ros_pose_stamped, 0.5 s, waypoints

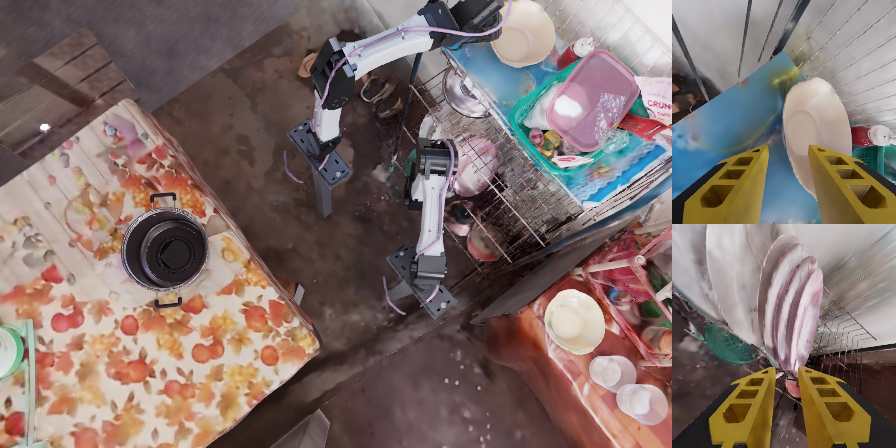R 312 -17 128, 78 1 -63, 43 -73 53, 22. L 458 155 623, 75 2 -66, 49 -69 54, 39. Camera -256 -181 1683, 12 16 -98, 79 -61 0
right_pose: {position: {x: 0.3124, y: -0.0169, z: 0.1282}, orientation: {x: 0.837, y: 0.335, z: 0.402, w: 0.158}}
right_gripper: {position: 0.0225}
left_pose: {position: {x: 0.4576, y: 0.1552, z: 0.6229}, orientation: {x: 0.835, y: 0.363, z: 0.384, w: 0.156}}
left_gripper: {position: 0.0385}

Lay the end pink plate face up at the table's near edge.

right_pose: {position: {x: 0.3192, y: -0.0229, z: 0.1280}, orientation: {x: 0.839, y: 0.316, z: 0.410, w: 0.169}}
right_gripper: {position: 0.0224}
left_pose: {position: {x: 0.4578, y: 0.1552, z: 0.6231}, orientation: {x: 0.834, y: 0.363, z: 0.384, w: 0.157}}
left_gripper: {position: 0.0384}
